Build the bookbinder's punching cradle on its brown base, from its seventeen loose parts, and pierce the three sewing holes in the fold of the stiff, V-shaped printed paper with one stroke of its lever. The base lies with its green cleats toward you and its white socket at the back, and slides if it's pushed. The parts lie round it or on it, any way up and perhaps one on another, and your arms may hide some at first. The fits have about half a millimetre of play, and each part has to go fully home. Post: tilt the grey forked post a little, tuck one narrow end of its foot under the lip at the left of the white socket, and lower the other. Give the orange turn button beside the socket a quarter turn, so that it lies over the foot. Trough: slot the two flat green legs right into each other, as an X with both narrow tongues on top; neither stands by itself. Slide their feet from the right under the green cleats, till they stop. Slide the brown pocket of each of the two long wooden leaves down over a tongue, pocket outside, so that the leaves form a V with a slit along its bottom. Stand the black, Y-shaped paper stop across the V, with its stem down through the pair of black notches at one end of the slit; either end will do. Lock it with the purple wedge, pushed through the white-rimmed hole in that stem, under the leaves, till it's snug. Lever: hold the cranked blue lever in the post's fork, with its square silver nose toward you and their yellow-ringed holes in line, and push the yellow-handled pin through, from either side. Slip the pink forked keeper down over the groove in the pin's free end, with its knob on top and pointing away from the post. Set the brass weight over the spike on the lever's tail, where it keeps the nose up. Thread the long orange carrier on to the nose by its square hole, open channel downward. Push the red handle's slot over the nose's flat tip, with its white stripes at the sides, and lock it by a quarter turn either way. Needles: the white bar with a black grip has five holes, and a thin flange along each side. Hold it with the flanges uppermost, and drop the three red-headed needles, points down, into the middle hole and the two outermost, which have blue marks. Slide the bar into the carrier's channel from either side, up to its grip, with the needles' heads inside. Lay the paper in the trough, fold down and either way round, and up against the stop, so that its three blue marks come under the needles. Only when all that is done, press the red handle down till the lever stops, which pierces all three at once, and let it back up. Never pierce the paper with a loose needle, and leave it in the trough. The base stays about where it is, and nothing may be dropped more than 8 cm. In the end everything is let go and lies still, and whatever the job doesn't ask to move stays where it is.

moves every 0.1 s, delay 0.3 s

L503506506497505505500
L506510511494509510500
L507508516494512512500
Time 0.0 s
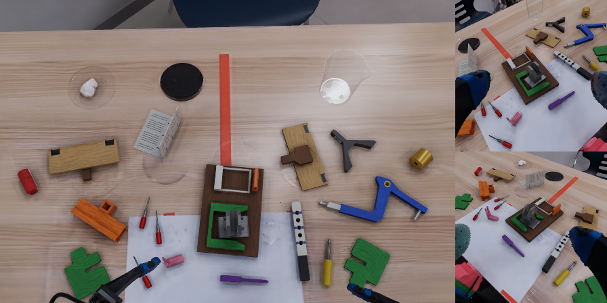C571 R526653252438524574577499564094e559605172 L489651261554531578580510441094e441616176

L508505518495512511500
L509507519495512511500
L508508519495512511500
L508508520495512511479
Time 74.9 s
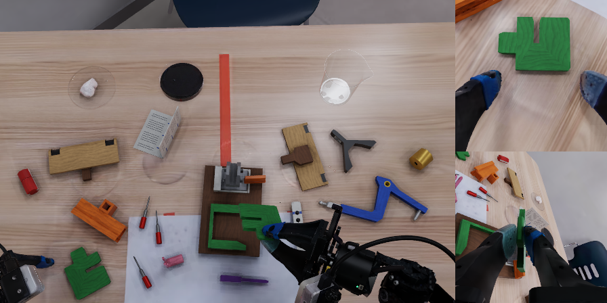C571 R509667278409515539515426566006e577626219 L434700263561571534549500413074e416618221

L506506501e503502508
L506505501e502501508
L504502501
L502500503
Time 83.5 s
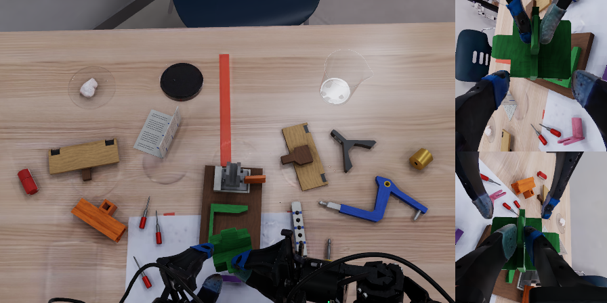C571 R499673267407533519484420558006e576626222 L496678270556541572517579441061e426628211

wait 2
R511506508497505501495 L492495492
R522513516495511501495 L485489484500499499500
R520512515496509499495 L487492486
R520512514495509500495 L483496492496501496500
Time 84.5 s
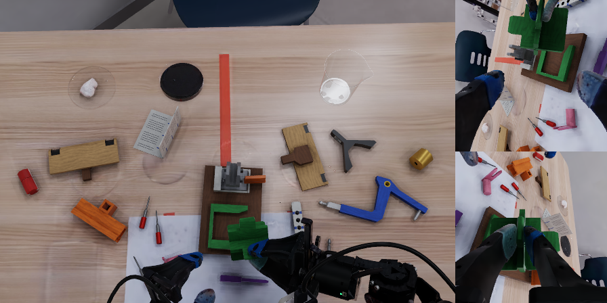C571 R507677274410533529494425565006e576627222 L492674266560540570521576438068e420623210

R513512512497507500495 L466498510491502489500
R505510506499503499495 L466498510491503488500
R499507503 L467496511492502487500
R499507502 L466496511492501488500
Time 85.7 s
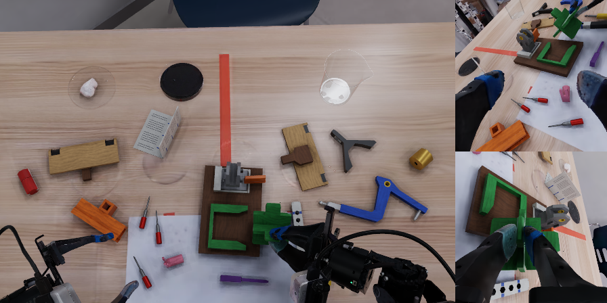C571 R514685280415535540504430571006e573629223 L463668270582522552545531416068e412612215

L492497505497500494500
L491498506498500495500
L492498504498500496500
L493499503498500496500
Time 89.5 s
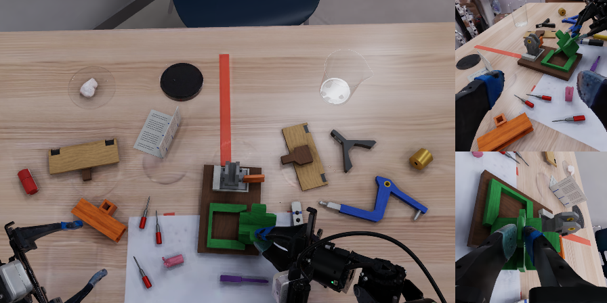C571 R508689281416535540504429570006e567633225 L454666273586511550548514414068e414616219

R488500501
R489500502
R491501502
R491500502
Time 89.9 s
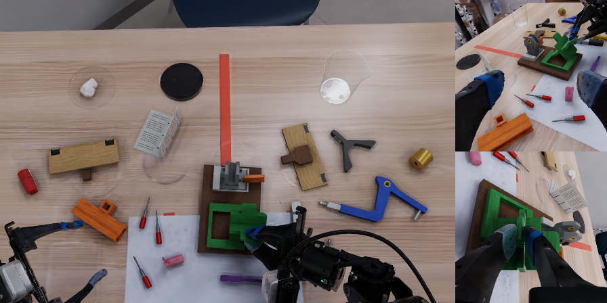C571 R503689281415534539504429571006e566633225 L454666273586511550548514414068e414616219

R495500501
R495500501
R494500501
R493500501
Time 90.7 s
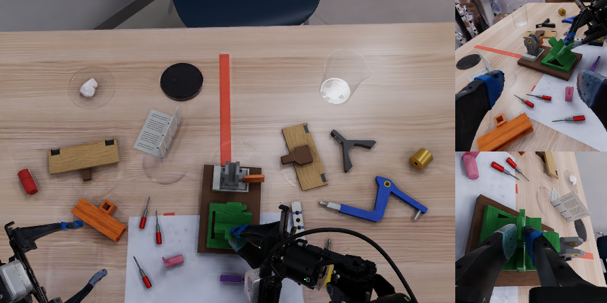C571 R498689281415535539504429571006e563635226 L454666273586511550548514414068e414616219

R498500500
hold
hold
hold
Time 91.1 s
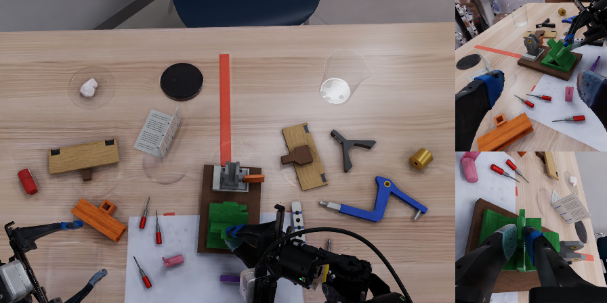C571 R497689282415535539504429571006e562635226 L454666273586511550548514414068e414616219

hold
hold
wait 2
R500500500500499500514
R500500500500499500508
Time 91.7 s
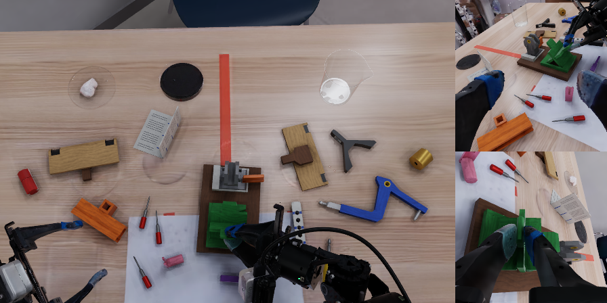C571 R496689282415535540504429571006e562635226 L454666273586511550548514414068e414616219

R501500500500500500505
R503501501
R503501501
R503501500
R502501500
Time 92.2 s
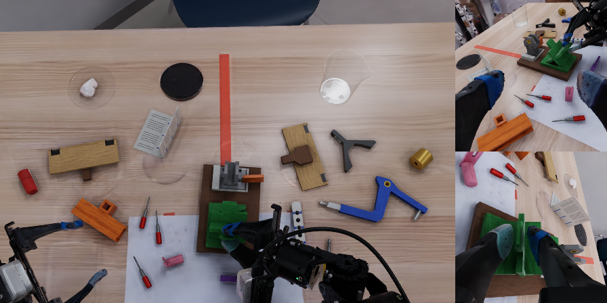C571 R495689282414534539504429571013e562635226 L454666273586511550548514414068e414615219

R505493492 L497505505495494502500
R508485484 L495509511490488503500
R517481482495501503500 L494510510488486503500
R524479487491501507500 L494509510488486504500
R519486494494501505500 L496506505492492503500
R521488497494501505500 L496504505494493502500
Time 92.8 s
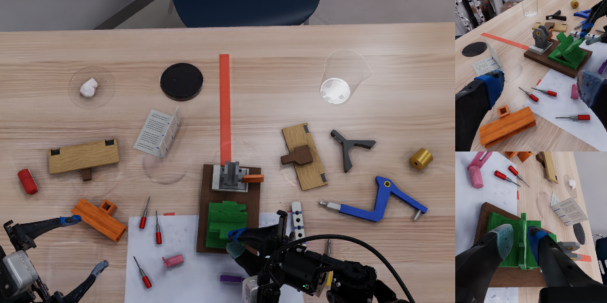C571 R499685277414535538505431573013e567633223 L452669278578520560560507420068e414614218

R526486496490502509500 L494507509492489503500
R527489499491502506500 L496505508493491503500
R527490499491502506500 L496505506493491502494
R530487497489502508500 L494506509492489503494
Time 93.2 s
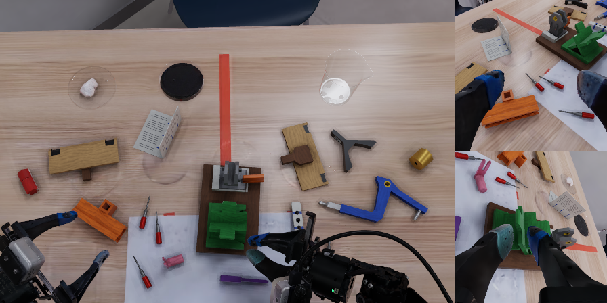C571 R507680276412531536511440579013e573629220 L451671281569529566569501428068e413613216

R528491498491502505500 L496505507493491502500
R528491499491502505500 L496504508493491502479
R530488497489502508500 L494507510491489503479
R529491499491502505500 L496504508493491502489
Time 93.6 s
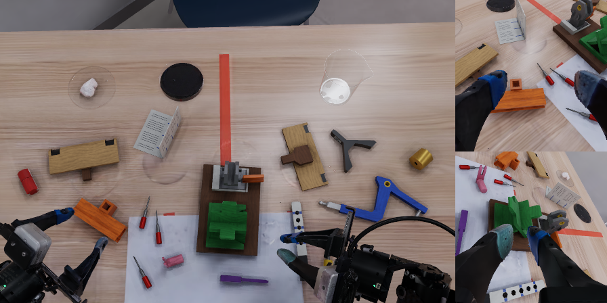C571 R518675275410528535519453586013e579624219 L449674284558539572579496438063e412612215

R529492499491502505500 L497503509494491502487
R530488498489502508500 L496505512492489503487
R528491500491503505500 L498504511494491502493
R529489502492503505500 L499502511494491501500
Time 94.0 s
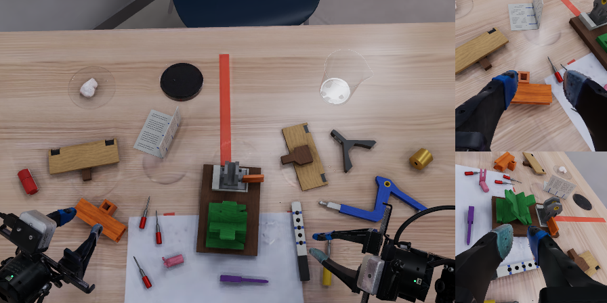C571 R528671275409524533524467591013e583620219 L447677287547549574586492450040e412612215

R531486500490502508500 L496505512492488502500
R529489502492502505500 L498502511494491501500
R514496502496501501500 L499503512494490501500
R503499500 L496506514491487503500
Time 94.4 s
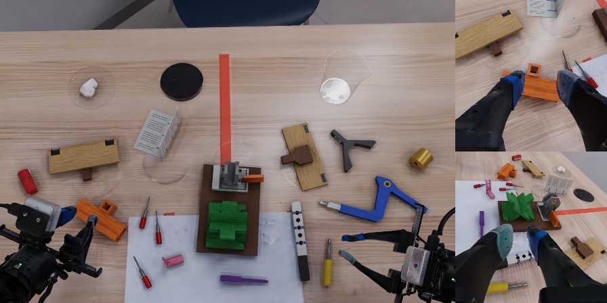C571 R539666274407519532529483594013e585616220 L445681290534560573593491464030e413613216

L497506516490485502500
Re504494505 L498504518491485502500
Re504493506 L497506518490485502500
L496507517490485502500
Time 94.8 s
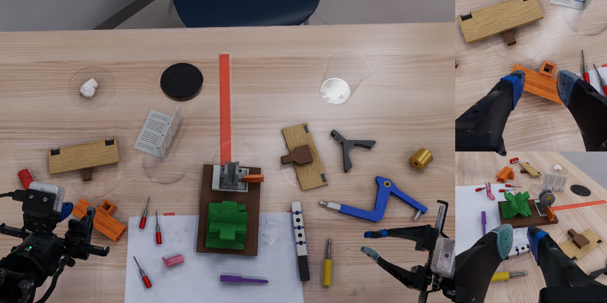C571 R544664275407519533531489594013e586614221 L442684294519570569598492482030e415616218

R500499502 L495507517490485503500
L498506516491487502500
L501503514494491501500
L501503511497495501500
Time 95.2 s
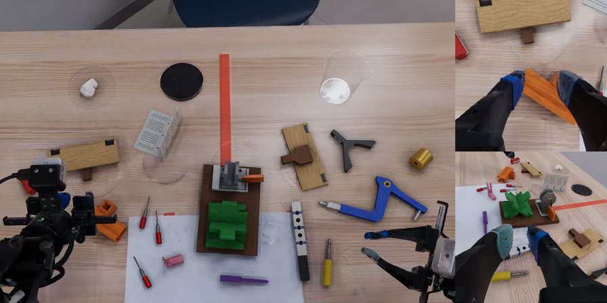C571 R545664275407519533531490594013e587613222 L438689300499582557600496507030e419622224

L500504508498497501500
Re503494505 L499506505498497500500
Re503494506 L499506505499497500500
L500506505498497501500
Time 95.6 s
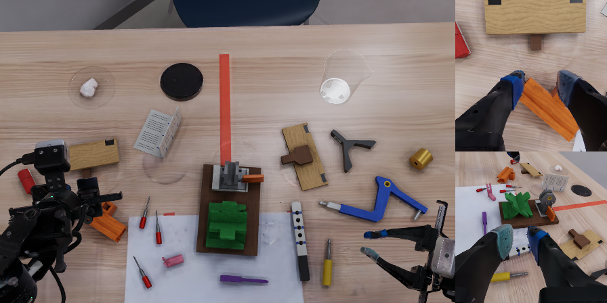C571 R544664275407518532531490595013e587613223 L438690303493585552599498516030e423625229

L500506505498498501500
L501503504e508506502
L500501502e505505499
hold
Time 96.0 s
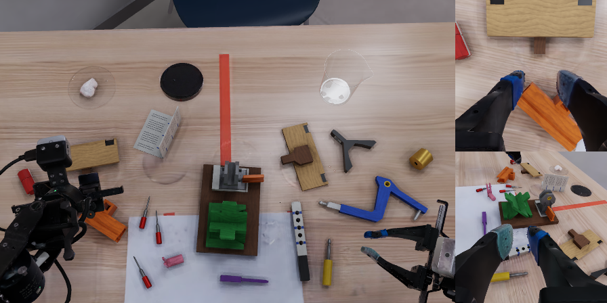C571 R544664275407518532531489594013e588612224 L437693305490586549598500519030e425626232

L501503497
L500502498
hold
hold
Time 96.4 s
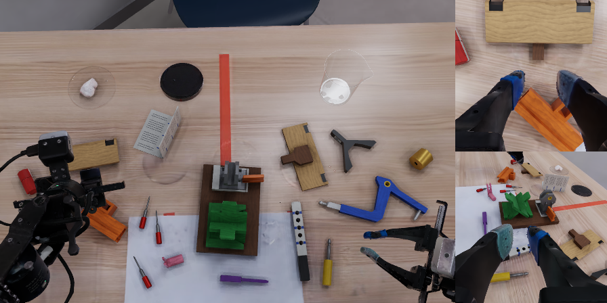C571 R544664275407518532531490595013e588612224 L438693307490586550598500520030e427627233

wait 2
L500507504
L499513508500501499500
L499514510
L500506509
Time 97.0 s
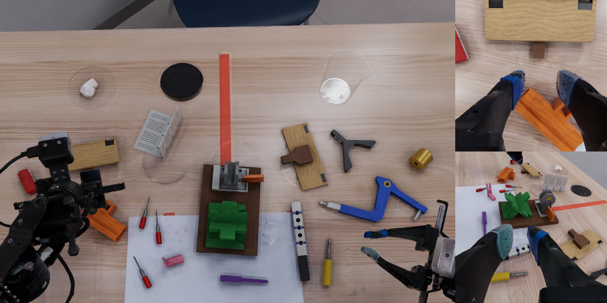C571 R544664275407518532531489595013e588612224 L437694306490587548598500520030e428628233

L501505507
L501506507
L500507506
L500505506
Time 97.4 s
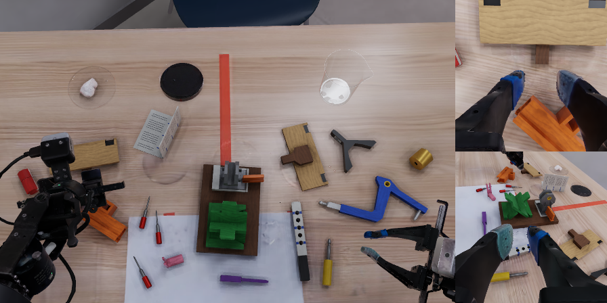C571 R544664275407518532531489595013e588612224 L437699308491587548598499520030e431629235

L501503505
L501503505
L501504506
L500503505
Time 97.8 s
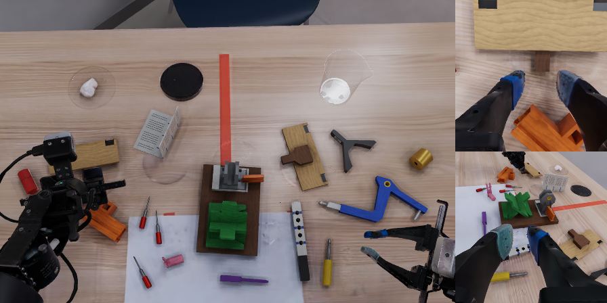C571 R544664275407518532531489595013e588612224 L436701309491587548598499520030e433629237

L501501504
L501499503
L501499502501501500476
L500499502500501500476
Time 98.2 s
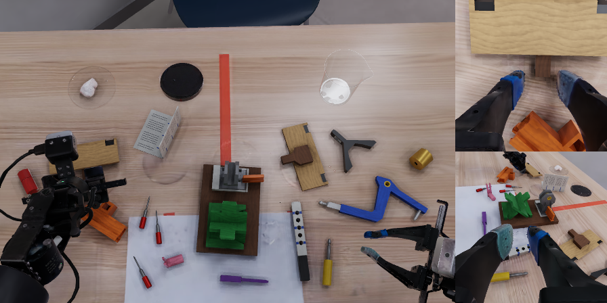C571 R544664275407518532531489595013e588612224 L436703310491587548598499520030e434630239

L500499502500500501488
L500499502501500501494
L501499501501500500494
L500500500500500500494
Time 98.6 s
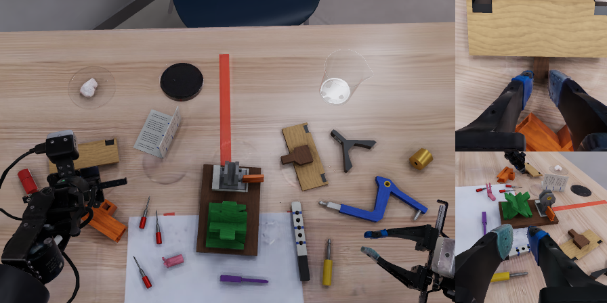C571 R544664275407518532531489595013e588612224 L436703311491587548598499519014e435630239

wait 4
R486501501506501496500 L500487498
R472502503513501492500 L500474498
R465500500513500493500 L507470491498505499490
R469499500511500495500 L513473482495508498490
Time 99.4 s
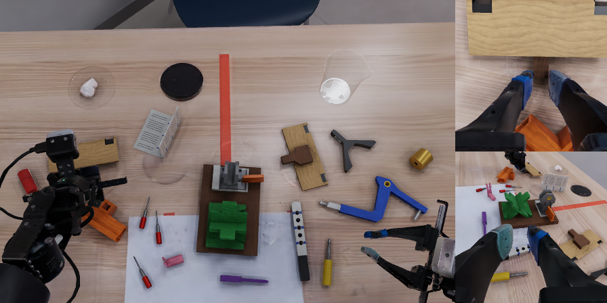C571 R544664275408520533531487594013e588612224 L437702311491587548598499519014e434629239

R473499500509500496500 L516477478494510498490
R473499501509500495500 L517479478494510499490
R472500500510500495500 L518480476493511499490
R471499500511500495500 L520479476493512498490
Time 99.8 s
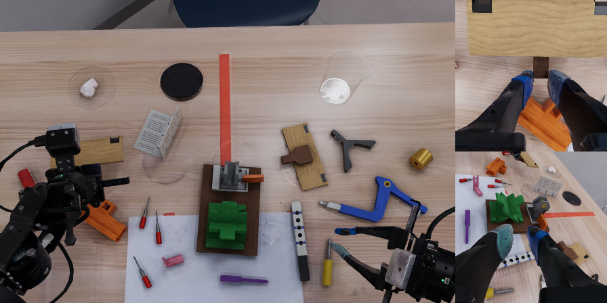C571 R533665276411523539530467590013e588611222 L442691307497589545599498512014e427626235

R481500499506500497500 L511486486497507499490
R480499499506500498504 L511486486497506499490
R478501500508500495500 L516483480494509498490
R471499500509500495500 L521479477493511498490
